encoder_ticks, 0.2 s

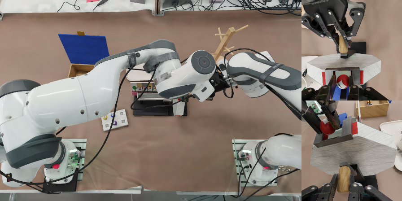R joints 0 -22 36 -157 79 129 -109, 282 -181 205, -12 67 -73, 98 -1 -17, 23. L joints -79 22 12 -90 4 115 21, 266 -104 281, 17 0 -99, -98 3 -17, 25. Camera -43 27 1046, 32 1 -95, 0 -100 -1
2046,1801,2459,260,2943,3516,808,23,1147,2301,2179,1025,2093,3360,2287,25

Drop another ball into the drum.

2050,1788,2457,255,2943,3510,817,0,1144,2303,2181,1026,2098,3361,2279,0
